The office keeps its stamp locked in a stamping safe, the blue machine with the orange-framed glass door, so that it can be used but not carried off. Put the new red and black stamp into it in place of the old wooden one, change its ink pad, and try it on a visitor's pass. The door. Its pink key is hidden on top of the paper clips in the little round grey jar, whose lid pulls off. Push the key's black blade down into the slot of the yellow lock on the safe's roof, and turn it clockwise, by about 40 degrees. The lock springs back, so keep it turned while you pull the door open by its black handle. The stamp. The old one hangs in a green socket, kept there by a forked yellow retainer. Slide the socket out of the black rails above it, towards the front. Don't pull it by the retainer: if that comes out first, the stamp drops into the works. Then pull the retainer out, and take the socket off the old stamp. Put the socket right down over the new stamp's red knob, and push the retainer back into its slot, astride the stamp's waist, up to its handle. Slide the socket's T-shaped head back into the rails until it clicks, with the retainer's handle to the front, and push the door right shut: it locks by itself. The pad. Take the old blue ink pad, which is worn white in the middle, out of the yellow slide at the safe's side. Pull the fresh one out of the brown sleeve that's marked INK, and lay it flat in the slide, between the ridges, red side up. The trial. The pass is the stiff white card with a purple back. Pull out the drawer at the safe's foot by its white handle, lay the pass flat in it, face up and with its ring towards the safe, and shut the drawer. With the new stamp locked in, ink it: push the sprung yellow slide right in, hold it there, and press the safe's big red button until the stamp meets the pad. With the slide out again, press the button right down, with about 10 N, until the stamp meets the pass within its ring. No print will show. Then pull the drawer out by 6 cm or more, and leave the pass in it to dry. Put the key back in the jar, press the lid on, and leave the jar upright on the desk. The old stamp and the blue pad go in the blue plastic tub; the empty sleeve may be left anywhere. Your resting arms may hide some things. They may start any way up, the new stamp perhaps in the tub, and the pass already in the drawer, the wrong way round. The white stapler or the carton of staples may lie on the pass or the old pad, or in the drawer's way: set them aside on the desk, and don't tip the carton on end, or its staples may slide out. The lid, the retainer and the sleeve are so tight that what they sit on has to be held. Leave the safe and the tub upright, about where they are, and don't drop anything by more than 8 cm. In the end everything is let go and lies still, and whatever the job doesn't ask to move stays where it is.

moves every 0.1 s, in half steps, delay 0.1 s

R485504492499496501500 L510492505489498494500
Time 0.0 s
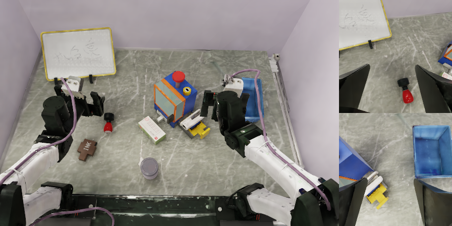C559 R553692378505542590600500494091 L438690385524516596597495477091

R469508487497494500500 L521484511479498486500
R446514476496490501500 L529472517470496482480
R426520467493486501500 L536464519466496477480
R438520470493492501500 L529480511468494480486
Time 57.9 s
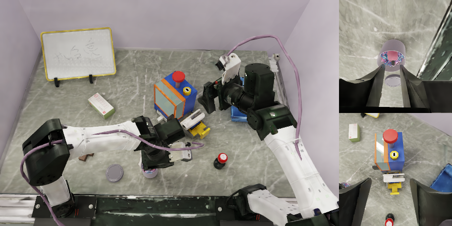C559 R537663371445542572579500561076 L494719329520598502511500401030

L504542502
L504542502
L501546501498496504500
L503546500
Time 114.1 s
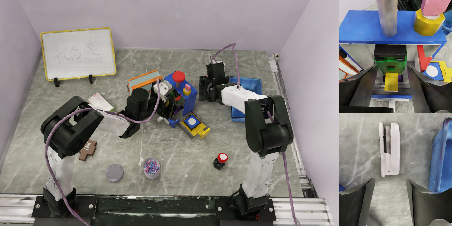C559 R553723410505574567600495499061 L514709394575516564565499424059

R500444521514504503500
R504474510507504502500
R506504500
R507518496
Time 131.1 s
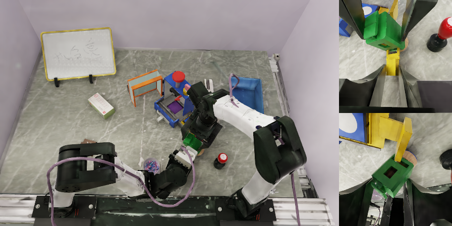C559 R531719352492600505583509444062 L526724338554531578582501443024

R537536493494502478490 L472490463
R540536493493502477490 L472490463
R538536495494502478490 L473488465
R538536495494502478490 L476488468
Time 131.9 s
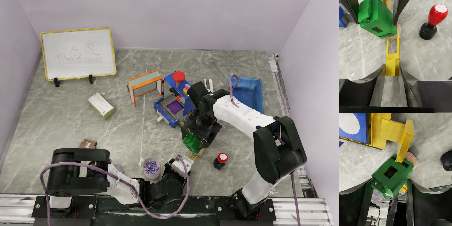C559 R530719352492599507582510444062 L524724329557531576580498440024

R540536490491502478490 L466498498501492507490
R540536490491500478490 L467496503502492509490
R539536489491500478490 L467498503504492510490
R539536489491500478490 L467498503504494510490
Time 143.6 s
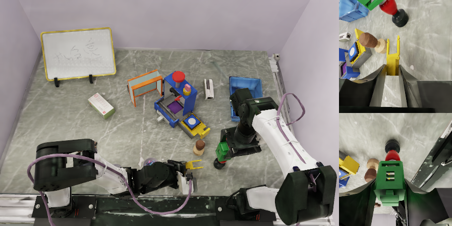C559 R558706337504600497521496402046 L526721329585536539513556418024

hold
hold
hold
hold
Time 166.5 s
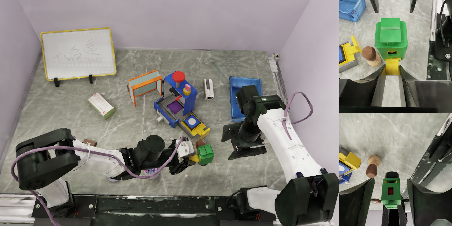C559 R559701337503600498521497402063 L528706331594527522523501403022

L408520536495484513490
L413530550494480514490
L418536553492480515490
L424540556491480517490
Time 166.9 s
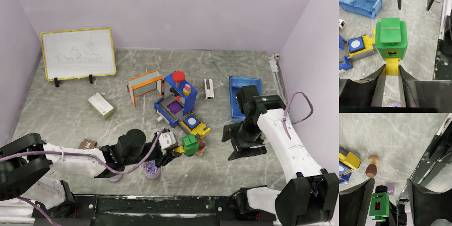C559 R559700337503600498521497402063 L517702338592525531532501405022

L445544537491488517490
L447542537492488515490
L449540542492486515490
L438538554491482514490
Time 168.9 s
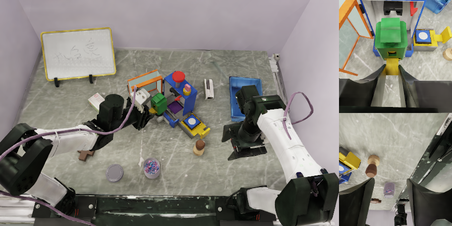C559 R559700337502600498521497402063 L493705376572532562565498424022

L519520518
L519520518
L522524521
L520526519
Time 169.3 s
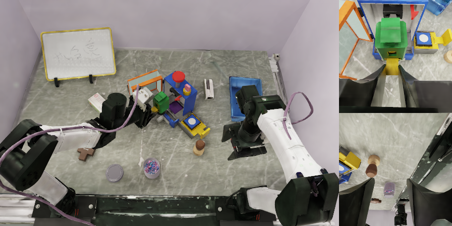C559 R559700337502600498521498402063 L495705378573531561565498424022

L516526515
L512522510
L509518510
L509518510
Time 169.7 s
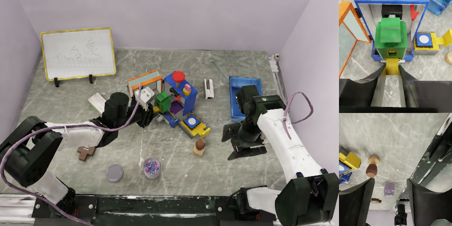C559 R559700337502600498521498402063 L496706379573531561565498424022

L508518509
L508520509
L505520506
L501514504
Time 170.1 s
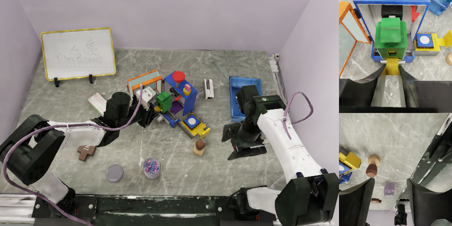C559 R559700337502600498521498402063 L497707379573532561565498424022

L500504503
L500496503
L501496501
hold
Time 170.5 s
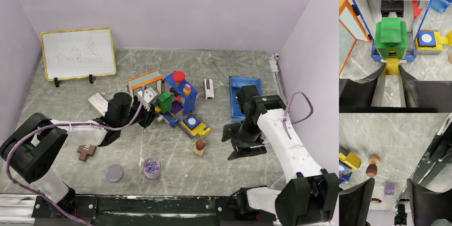C559 R559700337502600498521498402063 L497708380572533561565500424022

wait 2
L501504501497502503490
L504508502494502505490
L507514505491502508490
L503526503487502512490
L503536500484502515490
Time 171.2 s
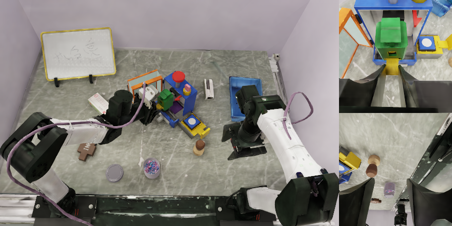C559 R559700337502600498521498402063 L499706382572532562565501424022

L503540497482502513490
L502536496484502512490
L502532496487502509490
L503528497488502508490
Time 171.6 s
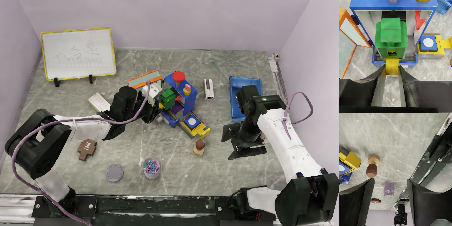C559 R559700337502600498521498402063 L500708383571537560565500424022

L503524497491502508490
L500522494493502507490
L500520494493502507490
L502520493493502504490
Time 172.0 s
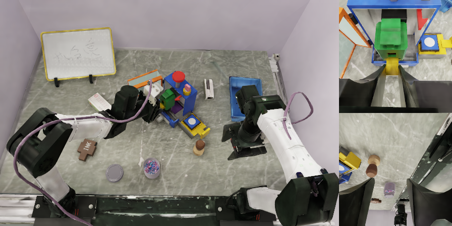C559 R559700337502600498521498402063 L500709384571538560564500424022

L500520492493502504490
L502518493493502504490
L502518493493502504490
L502516493493502504490
L502512493494502503490
L500508494
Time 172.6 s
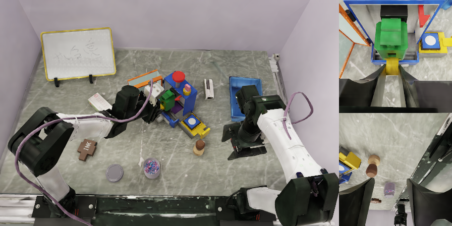C559 R559700337502600498521498402063 L500711384570541559564499423022

L500502494
L500500494
hold
hold
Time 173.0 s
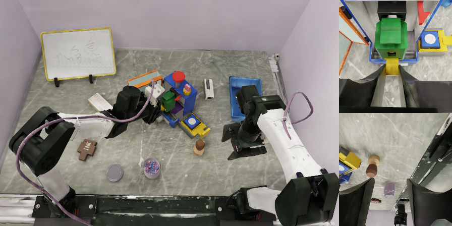C559 R559700337502600498521498402063 L501711383570541558564499423022

hold
hold
hold
hold
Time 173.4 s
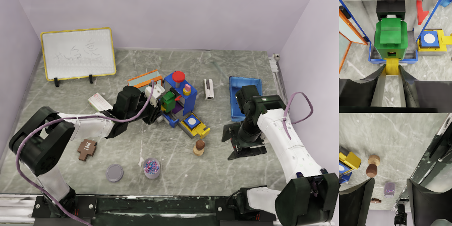C559 R559700337502600498521498402063 L501711383570542558564499423022

L497498500
L497498500
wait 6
L499498501
L501496504
L504496504
L505494506
L507494507
L508492512500498500490
L508492512
L508492512
L508492512
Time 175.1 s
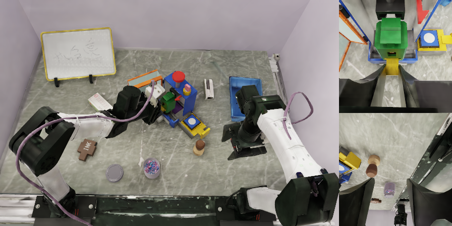C559 R559700337502600498521498402063 L501711383570542557563499423022

L507492510
L507492510
L507494510
L504498507
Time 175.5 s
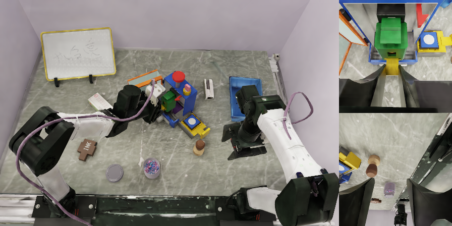C559 R559700337502600498521498402063 L501711383570542557564498423022

L504498507
L504498507
L504498507
L504498504
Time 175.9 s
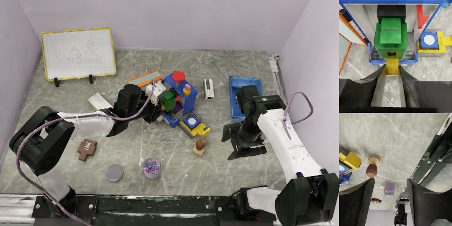C559 R559700337502600498521498402063 L501711384570542557564498423022

hold
hold
hold
L495500494
L486500488
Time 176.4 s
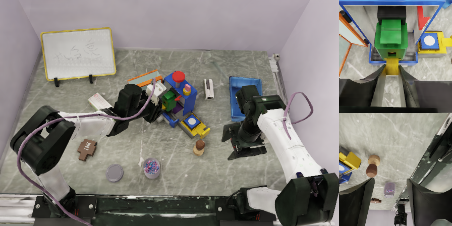C559 R559700337502600498521498402063 L502711384570542557564498423022

L485502487
L481502482
L475504479
L473504476
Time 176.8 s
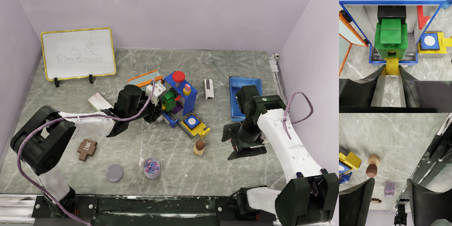C559 R559700337502600498521498402063 L502711384570541558564499423022

L478502482
L485498489
L492498497
L496500498
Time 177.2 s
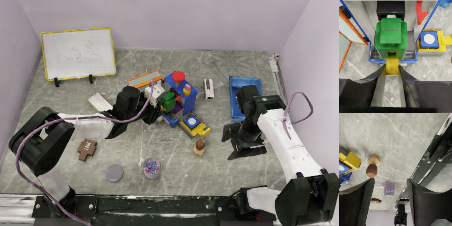C559 R559700337502600498521498402063 L501711383570541558564499423022

L496500498
L496500498
L494500497
L494502497
L494502497
L494502497
L494502497
L494502497
L494502497
L494502497
L494502497
L494502497
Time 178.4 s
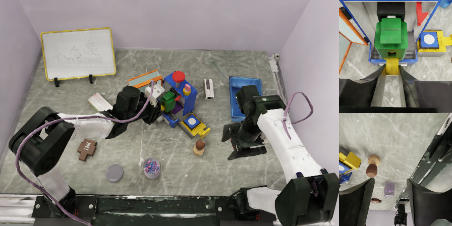C559 R559700337502600498521498402063 L501711383570541558564499423022

L496500498
hold
L497496500
L499496499
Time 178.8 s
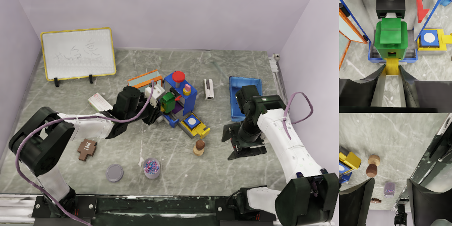C559 R559700337502600498521498402063 L501712383570542558564498423022

L500496500
hold
hold
hold
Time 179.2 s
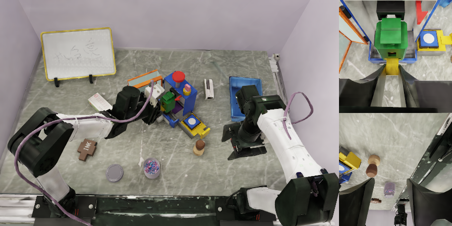C559 R559700337502600498521498402063 L501711383570541558564499423022

hold
L501502501
L504502504
L505502506
L508502509
L509502510
L512500513
L509502513
L511504512
L511504512
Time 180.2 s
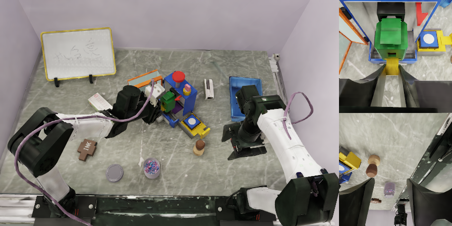C559 R559700337502600498521498402063 L501711383570542558564498423022

L509502513
L511502512
L511504512
L509502510
L507500507
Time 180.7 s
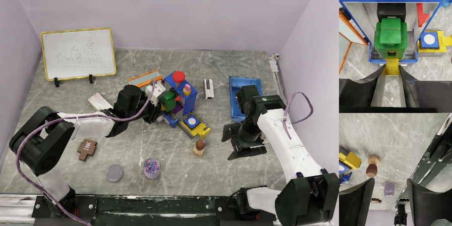C559 R559700337502600498521498402063 L502711384570542558564499423022

hold
hold
hold
hold
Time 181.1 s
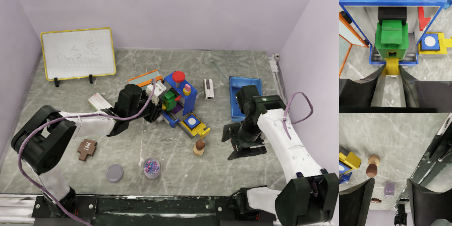C559 R559700337502600498521498402063 L502711384570542558564499423022

hold
L492502491
L484502485
L482502484
L477502478
L474500475
L472500472
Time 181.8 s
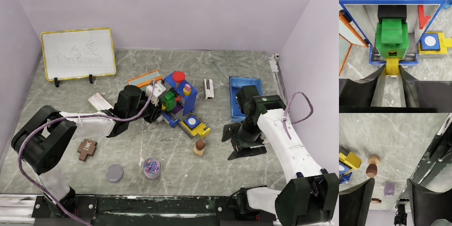C559 R559700337502600498521498402063 L501711384570541558564499423022

L480500478
L491498487
L497498494
L500496497
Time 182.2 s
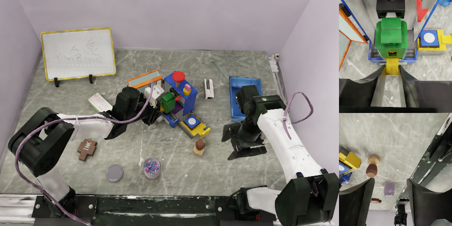C559 R559700337502600498521498402063 L500711382570541558564499423022

hold
L497496500
L497496500
L497496500
L497498500
hold
hold
L499500496
L499500496
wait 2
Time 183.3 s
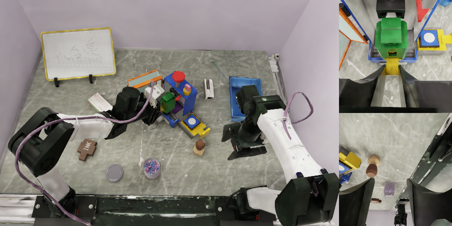C559 R559700337502600498521498402063 L500712382570542558564499423022

L499496499
L500494500
L500494500
L501494499
L501494499
L501494499
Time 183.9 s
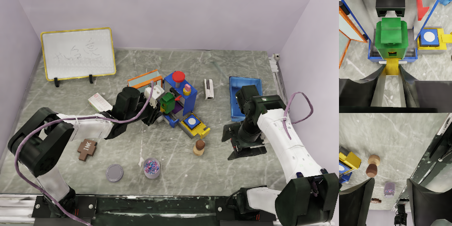C559 R559700337502600498521498402063 L500712382570542558564498423022

hold
hold
hold
hold
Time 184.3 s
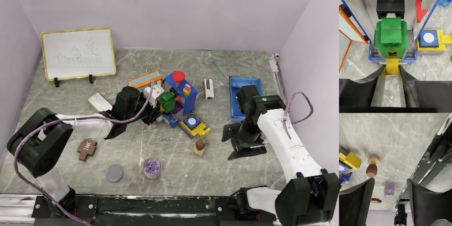C559 R559700337502600498521498402063 L500711382570541558564499423022

L503502503
L504502504
L507502507
L508502509
L508504509
L508510509
L508512509
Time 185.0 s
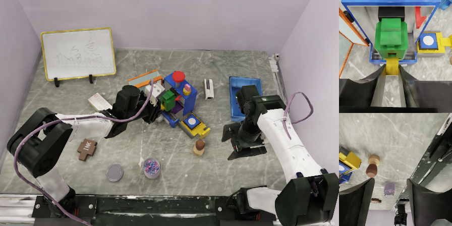C559 R559700337502600498521498402063 L501709383570541558564499423022

L511512512
L512510513
L515510516
L515510516
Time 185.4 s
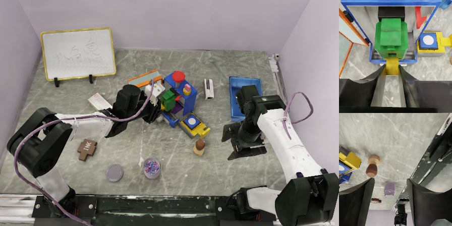C559 R559700337502600498521498402063 L501709383570542558564499423022

L513510515
L513508515
L512508516
L512508516
L512508516
L512508516
L513508515
L507510510
L500510503
L492510497
L486512491
L488512490
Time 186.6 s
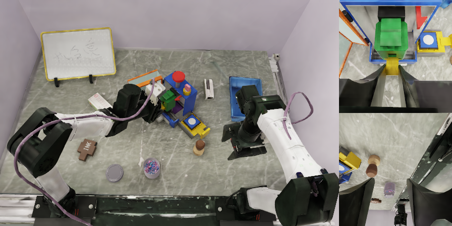C559 R559700337502600498521498402063 L501710383570542557564498423022

L485512484
L484510482
L482510484
L492510491
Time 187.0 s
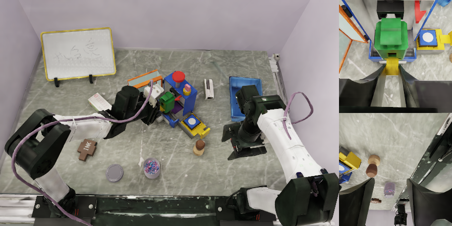C559 R559700337502600498521498402063 L499710381570542558564498423022

L500510500
L506510503
L510512508
L510510508
L508510506
L507512507
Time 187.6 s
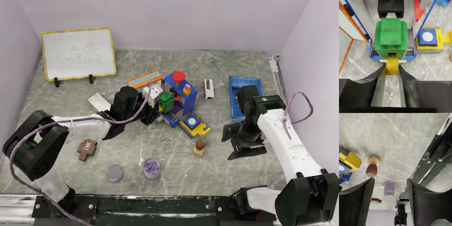C559 R559700337502600498521498402063 L499709381570542558564499423022

L505514506
L505514506
L505514506
L505514506
L503510506
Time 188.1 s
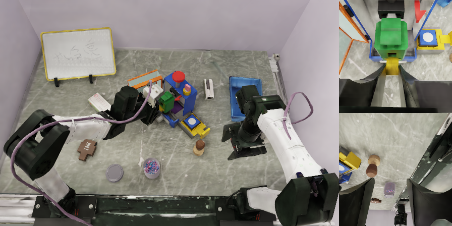C559 R559700337502600498521498402063 L499711382570542558564499423022

L503504503
L501498501
L501496501
hold
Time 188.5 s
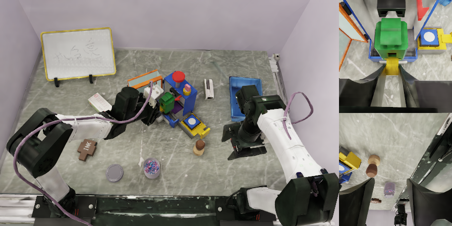C559 R559700337502600498521498402063 L500711382570542558564499423022

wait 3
L501504499
L503506500
L503506500
L501504501
hold
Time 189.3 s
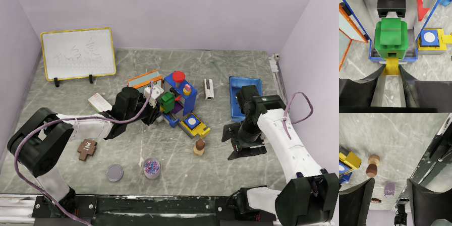C559 R559700337502600498521498402063 L500712382570542558564499423022

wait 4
L503500503
L506500503
L507500505
L507500505
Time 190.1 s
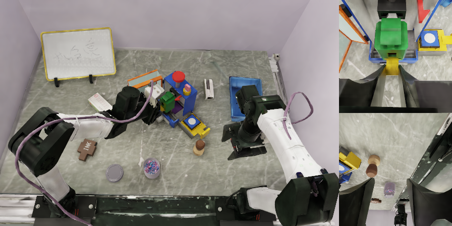C559 R559700337502600498521498402063 L500711383570541558564499423022

L507500505
L507500505
L508498503
L507498502
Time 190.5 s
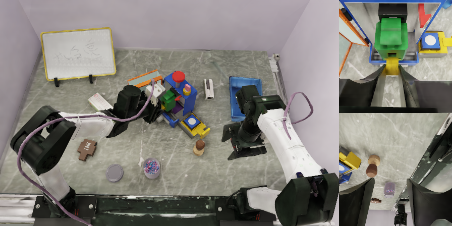C559 R559700337502600498521498402063 L501711384570541558564499423022

L506498500
L504498499
L503498500
L503498500
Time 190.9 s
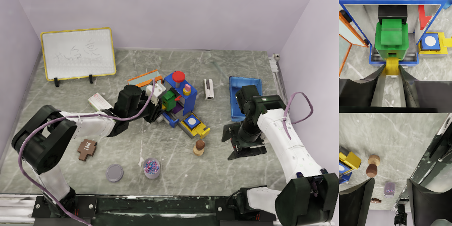C559 R559700337502600498521498402063 L502711384570541558564498423022

hold
hold
hold
hold
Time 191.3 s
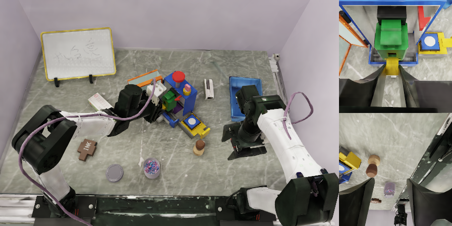C559 R559700337502600498521498402063 L502711384570542558564498423022

hold
hold
L508498506
L515498513
L523498519
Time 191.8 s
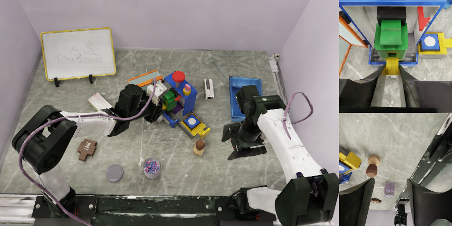C559 R559700337502600498521498402063 L503711385570542558564499423022

L526498522
L518498516
L515498513
L514498512
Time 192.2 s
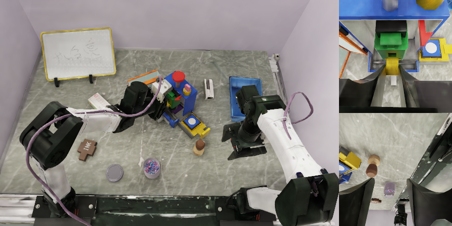C559 R559700337502600498521498402063 L506711388570542558564499423022

L515496513
L516496512
L514496512
L514496512
